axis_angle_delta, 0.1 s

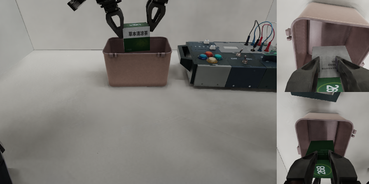R 453 -24 182, -3 22 -97, -100 -4 2, 24. L 440 74 171, -2 -25 -97, 99 11 -5, 24. Camera -99 10 327, 81 1 -59, 1 -100 -1

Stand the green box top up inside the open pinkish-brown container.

right position: -1.4 2.7 -4.0; rotation: 0.37 -0.30 0.88 2.7
left position: -1.0 -2.7 -2.6; rotation: -0.30 -0.46 -0.83 3.1
